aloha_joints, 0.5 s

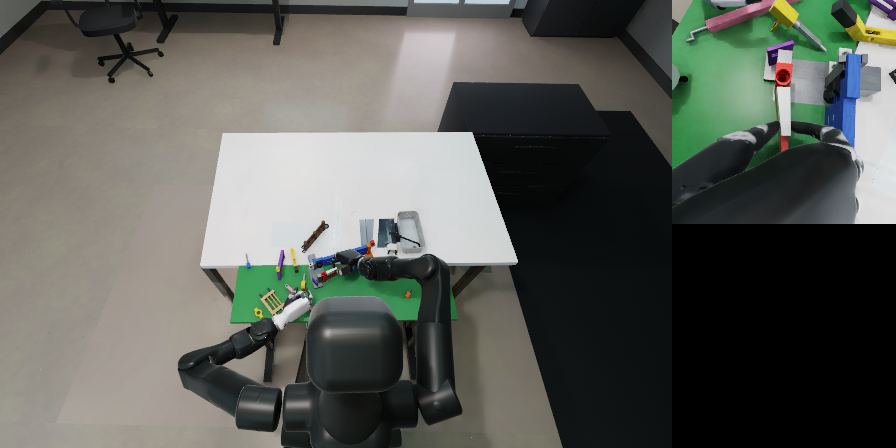R joints -91 -22 122 12 55 8 -21, 494 11 56, -14 48 -86, 93 36 5, 9, tips 3 96 164, 2 128 183, -10 96 122, -27 101 119, -48 106 117. L joints -27 50 -66 -11 129 19 3, 423 139 60, 99 -6 -14, -6 -100 0, 26, tips -4 102 164, -3 147 172, 7 110 114, 24 113 115, 42 111 114. Camera -88 40 1249, 56 -3 -83, -4 -100 1
[-0.478, 0.881, -1.149, -0.195, 2.254, 0.330, 0.060, 0.27, -0.004, 0.102, 0.164, -0.003, 0.147, 0.172, 0.007, 0.110, 0.114, 0.024, 0.113, 0.115, 0.042, 0.111, 0.114, -1.587, -0.392, 2.123, 0.216, 0.967, 0.144, -0.370, 0.09, 0.003, 0.096, 0.164, 0.002, 0.128, 0.183, -0.010, 0.096, 0.122, -0.027, 0.101, 0.119, -0.048, 0.106, 0.117]

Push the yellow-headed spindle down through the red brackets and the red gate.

[-0.457, 0.850, -1.107, -0.151, 2.269, 0.329, 0.103, 0.27, -0.004, 0.102, 0.164, -0.003, 0.147, 0.172, 0.007, 0.110, 0.114, 0.024, 0.113, 0.115, 0.042, 0.111, 0.114, -1.584, -0.396, 2.124, 0.219, 0.966, 0.141, -0.372, 0.00, 0.003, 0.096, 0.164, 0.002, 0.128, 0.183, -0.010, 0.096, 0.122, -0.027, 0.101, 0.119, -0.048, 0.106, 0.117]
